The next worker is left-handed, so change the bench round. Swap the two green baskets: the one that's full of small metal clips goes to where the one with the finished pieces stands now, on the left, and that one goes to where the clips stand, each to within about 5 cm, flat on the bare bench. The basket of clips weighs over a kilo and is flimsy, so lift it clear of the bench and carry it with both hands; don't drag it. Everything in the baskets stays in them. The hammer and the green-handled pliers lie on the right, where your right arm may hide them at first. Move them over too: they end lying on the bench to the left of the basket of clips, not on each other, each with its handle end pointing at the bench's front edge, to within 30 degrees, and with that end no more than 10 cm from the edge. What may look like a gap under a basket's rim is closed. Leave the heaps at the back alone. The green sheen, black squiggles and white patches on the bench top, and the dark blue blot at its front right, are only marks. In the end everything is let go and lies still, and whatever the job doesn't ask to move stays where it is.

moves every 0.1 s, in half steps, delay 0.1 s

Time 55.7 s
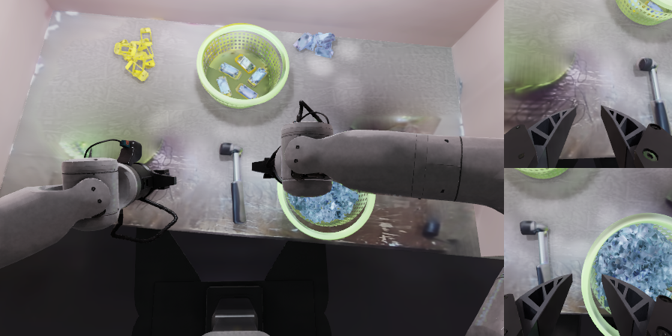C574 R529690306500598520600500499039e598592276 L460698305516593533599484499043e389611239

R522500495 L529496495
R519500496502500504500 L529496495499500497500
R522500495 L530496494
R526500493501502503500 L535494494e512524503
R522498495 L535494494499500497500e514524504
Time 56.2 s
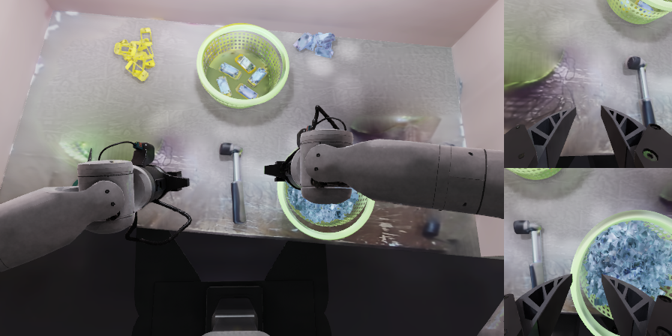C574 R535690304497598521600503498038e605592271 L467697304516593533599483500043e391614242

R520500494501502503500 L532498492
R519500496 L529496493499500497496
R522500495502502504500 L530496494
R522500495 L533496493
R524500492501502503500 L535496494499500497500
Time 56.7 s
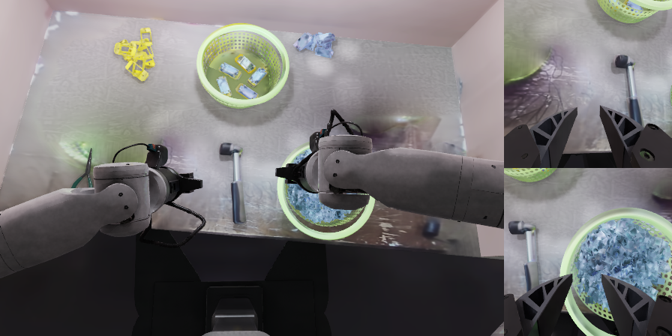C574 R539690303495597522600506497038e609591266 L473696303517593532598482500040e394618244

R520500494 L530496494
R522500495502502501500 L529496493
R522500495502502504500 L530496494
R523500494 L535494494499500497500
R523500494501502503500 L535494494
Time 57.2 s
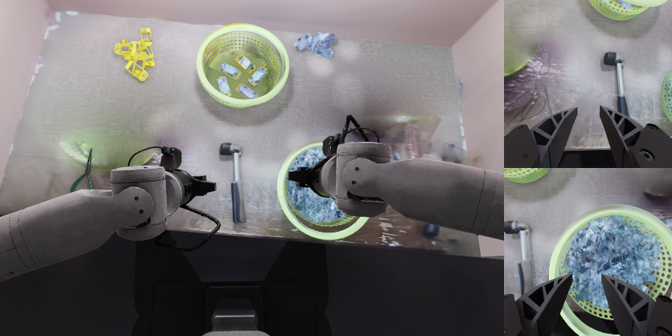C574 R545690301493597523600508496038e614591259 L481695301518593532598480501040e398622247

R519500496 L529496495
R520500494503502502500 L529496495499500497500
R520500494 L529494495
R523500494501502503500 L532494495
R522498495502502504500 L532496495499498497500
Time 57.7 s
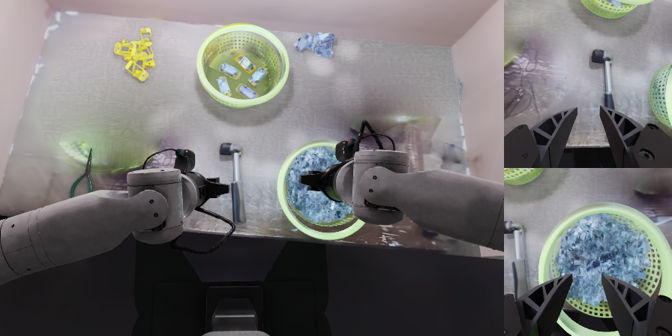C574 R550690300491596525599510496038e618591253 L487694300519593532598479501040e402625250

R521500497 L528496497
R520500494501502503500 L527498496
R522500495 L530496494
R523500494501502503500 L532496495
R523500494502502504500 L531496496
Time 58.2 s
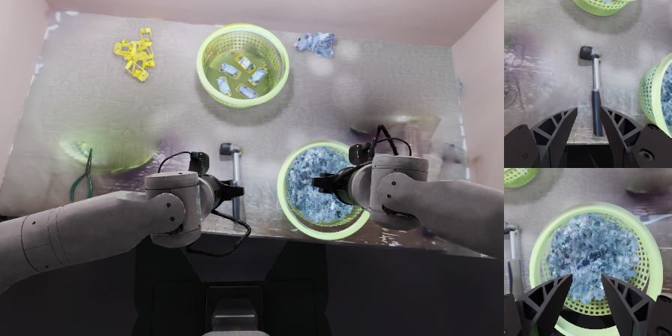C574 R556690299489596526599513495038e622590245 L495693298520593532598478502040e407629253

R520500494 L527496499501500498500
R520500494501502503495 L528494497
R520500494502500504495 L528496497499498497500
R525500495 L531496496e519498522
R523500494501502503500 L529496495e520494525
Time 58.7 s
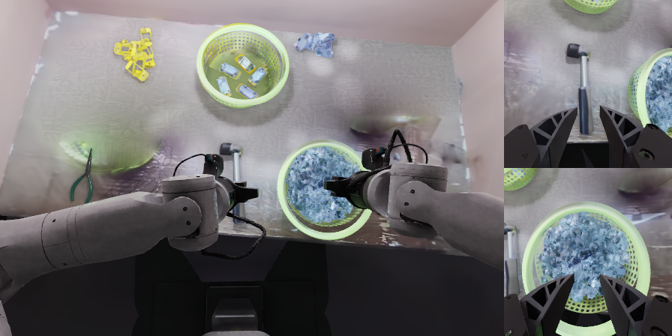C574 R560690298486595528599516495034e624590238 L501693297521592532597477503040e412631255

R519500496 L527494499
R522500495501502503500 L528494497
R525500495502502504500 L528496497
R530500494502504504500 L531494496501498498500
R529500493 L528494497e518492524
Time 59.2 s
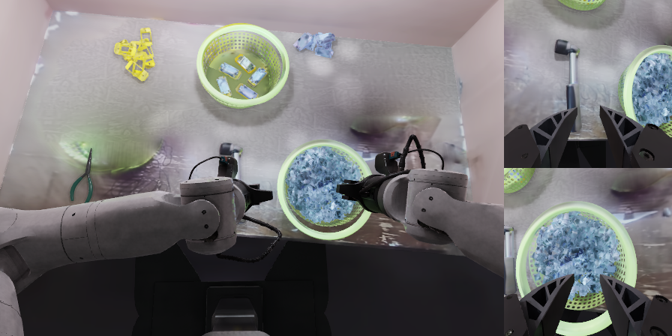C574 R566689296483594529598519494034e626591229 L509692296521592532597477504040e417632260

R527500496502502504500 L528496494e516486527
R524500497 L523494501501502498500
R526502493501504503500 L523496498
R518502495 L517498499
R519502496 L516498498e513486520
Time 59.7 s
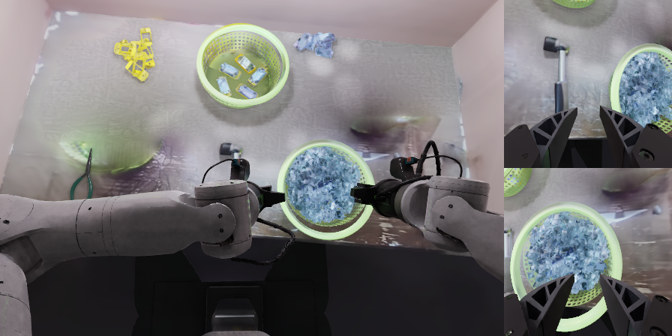C574 R572689295481593531597522492034e627591222 L514691295522592532597475504040e421631264

R517500497502502501500 L516496498e512482525
R517500497 L516494501
R514502497 L513496502501498498500
R512502496501500503500 L510498499
R514500497 L511498498e508482520
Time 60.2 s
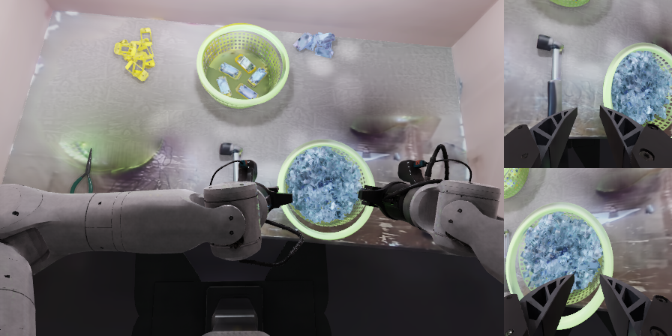C574 R574689294480593531597523492034e627591218 L517690295522592532597475505040e424629267

R514500497 L513498499e511478524
R510500499 L509496504
R511500498 L509498501
R513500499502502501500 L510498499
R513500499 L512498500e510480518
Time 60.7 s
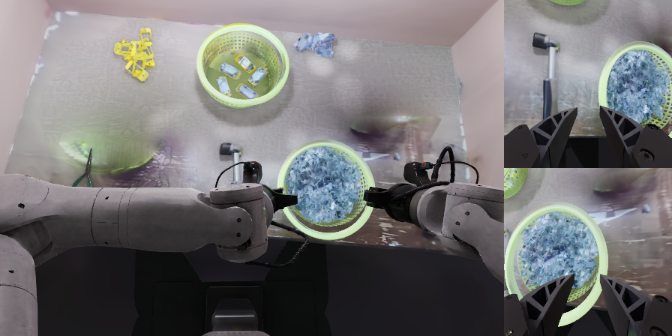C574 R577689293479593532597524492034e627591215 L520690294522592532597475505040e426627270

R514502497 L512498500e509476523
R511502498501502503500 L509494504
R511500498 L512496500
R514500497 L511498498
R513500499 L510498499e509482515
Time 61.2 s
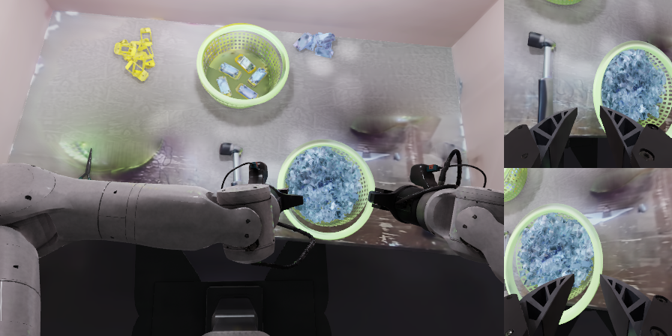C574 R579689293478592533596526491034e627591212 L522690294522592532597475505040e428624273

R508502498 L506500499e505480515
R506502499 L502496504
hold
hold
hold
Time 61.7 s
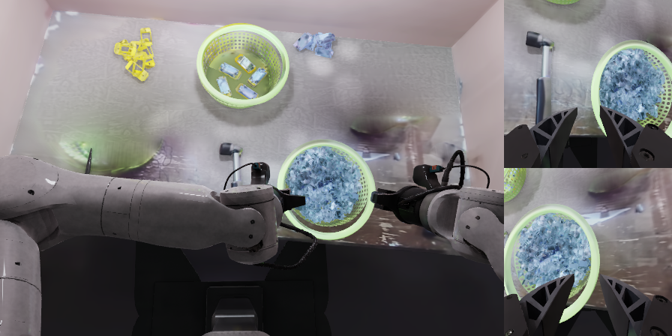C574 R580689292478592533596526491034e627591212 L523690293522592532597475505040e430622275

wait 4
R503504502 L505504503
R506508506 L508508506
R507516512 L512516508
R506522513 L515522510
R505522511 L513522509e515492510
R502522511 L512524508e512490510
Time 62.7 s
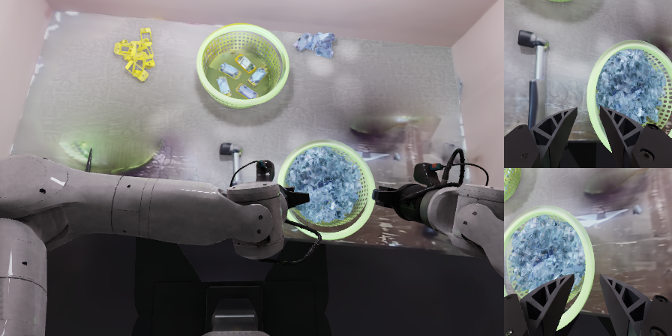C574 R582693295478592533596526491034e627591215 L526693295522592532597475505040e432623276

R500524512 L510522514
R498526511 L511524512
R499526509 L511526509
R496526509 L509528508
R492528509 L507528507
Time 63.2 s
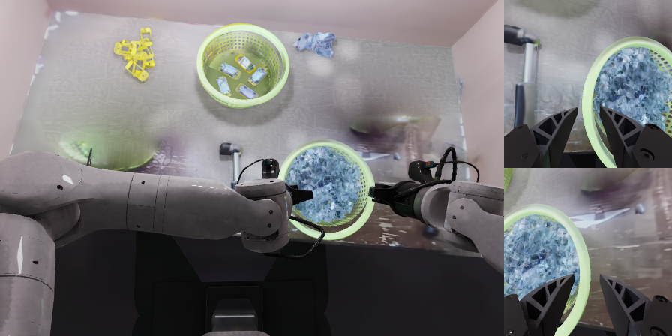C574 R583699298479592533596526491034e627591222 L529699298522592533597475505040e436623277

R490528508 L507528507
R494520506 L504522505
R494518506 L504520505
R493522507 L506524506
R492518504 L504520505
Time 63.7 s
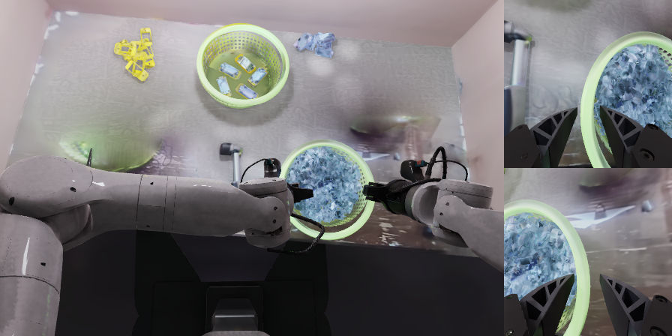C574 R581704300479592533596526491034e626592229 L530705300522592533597475505040e438625276

R495512504 L502514501
R496506502500500500467 L502506501498500499461
R497502501500500500467 L500502500498500499461
R501502498500500500482 L497504498500500500476
R504502498500500500487 L498504499500500500484
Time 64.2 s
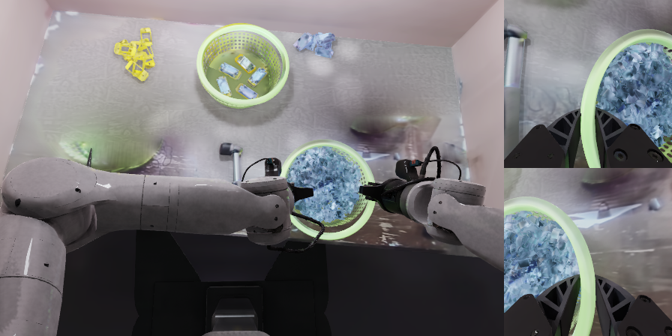C574 R580706300478592533596526491015e626592232 L531706301523592532596474505017e439626276

R504502498500500500487 L498502499500500500484
R504502498498500499487 L498502499500500500484
R504496498 L498496499
R504492498 L498492499
R502480501 L497480501
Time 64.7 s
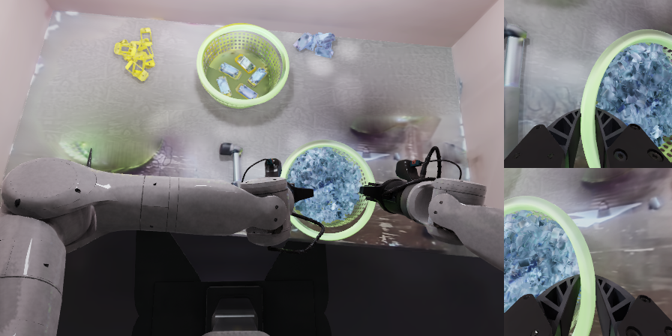C574 R580706299478592532596526492015e626592231 L531706300523592532596474505017e439625276

R500470507 L497470505
R501468513 L497470512
R501468513 L497470512
R502466511 L496466509
R501464513 L497464512
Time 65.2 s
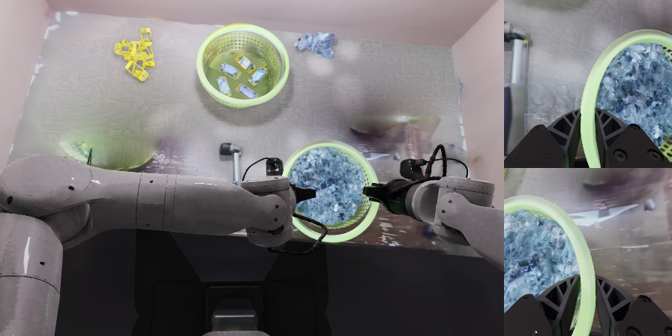C574 R580701298478593531596526491015e626591227 L531701299523592531596474505017e438624277

R501470513 L498470511
R501470513 L498470511
R502466511 L496468509
R501468513 L498470511
R501474513 L498476511
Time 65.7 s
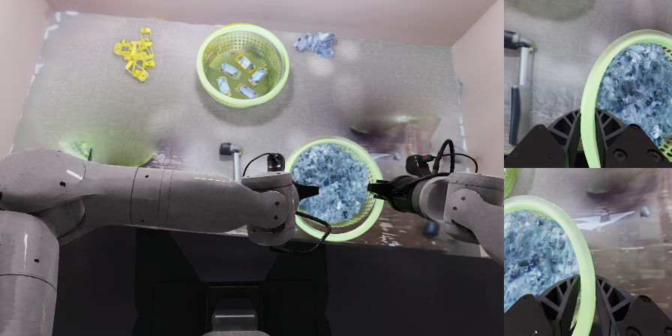C574 R580694299478592531596526491015e627591222 L531694299523592531596474505017e438621278

R502476511 L496478509
R502482511 L496484509
R502490511 L496492509e500486507
R501492510 L496494509e500486507
R501492510 L496494509
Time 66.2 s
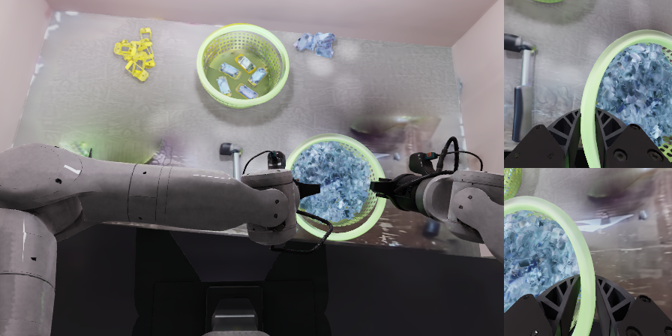C574 R580692299478592531596526491015e627591220 L531692299523592531596474505017e437620279

R502494511 L496494509
R502494511 L497494508
R502494508 L497496508
R501496506 L497498505
R501496506 L498498503
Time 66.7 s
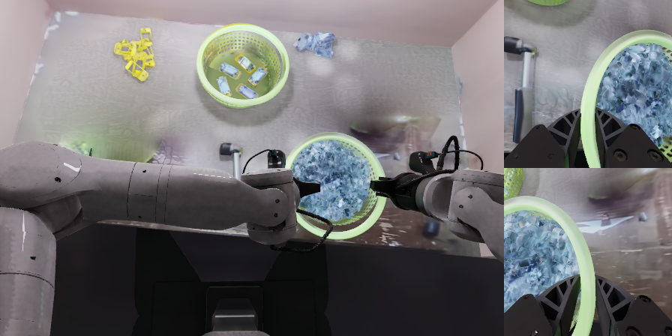C574 R580692299478592532596526491015e627591221 L531692300523592532596474505017e437619279

R502498504 L498498503
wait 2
R489500505 L487500506
R478500507 L476500508
R473500508 L468500508
R483500503 L479502503
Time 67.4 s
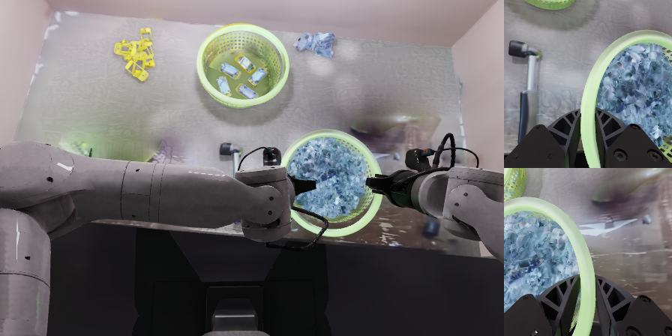C574 R577691301478592533596526491015e627591223 L528691301523592532596474505017e435618279

R483502503 L481502504
R478502505 L474502507
R472502506 L467502507
R472502506 L467502507
R475502505 L470502506e475484498
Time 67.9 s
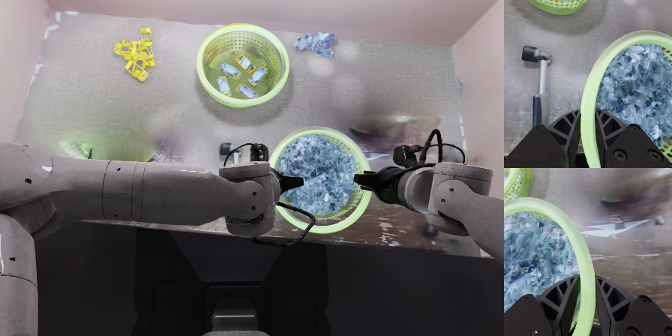C574 R571691303478592533596527491015e626591228 L522691303523592533596474505017e429617278

R475502505 L470502506e475484498
R472502506 L468502508
R472502506 L468502508
R472502506 L468502505
R475502505 L470502506
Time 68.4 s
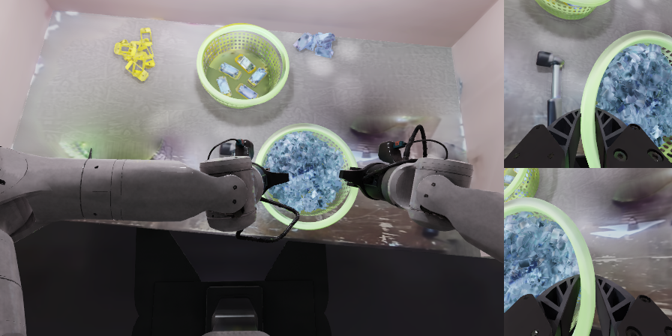C574 R564691304478592533596526491015e625591234 L515691305523592532596474505017e423614276

R475502505 L470502506
R474500507 L470502506
R472500506 L468502508
R472502506 L468502508
R472502506 L470502506
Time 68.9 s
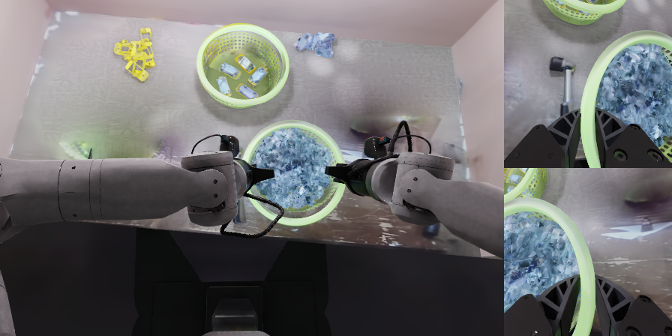C574 R557691306478592533596526491015e623591241 L508691307523592532596474505017e417613274

R472502506 L470502506
R474502507 L470502506e474502481
R472500506 L468502505e474502481
R472502506 L468502505
R474502507 L470502506
